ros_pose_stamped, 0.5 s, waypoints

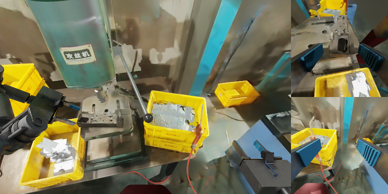R 270 -387 363, 94 1 -33, 1 -100 -1, 74. L 416 325 349, 0 -76 -65, -100 -3 3, 74. Base. Camera 58 1 882, 66 0 -75, 0 -100 0
right_pose: {position: {x: 0.2704, y: -0.3867, z: 0.3626}, orientation: {x: -0.817, y: 0.001, z: -0.577, w: 0.007}}
right_gripper: {position: 0.0740}
left_pose: {position: {x: 0.4160, y: 0.3251, z: 0.3488}, orientation: {x: 0.656, y: -0.627, z: 0.292, w: 0.304}}
left_gripper: {position: 0.0740}
base: {forward: 0.0000, left: 0.0000, turn_left: 0.000}

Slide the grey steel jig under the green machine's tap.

right_pose: {position: {x: 0.2704, y: -0.3866, z: 0.3623}, orientation: {x: -0.817, y: 0.001, z: -0.576, w: 0.007}}
left_pose: {position: {x: 0.4164, y: 0.3181, z: 0.3487}, orientation: {x: 0.637, y: -0.637, z: 0.306, w: 0.308}}
base: {forward: -0.0001, left: 0.0000, turn_left: 0.000}
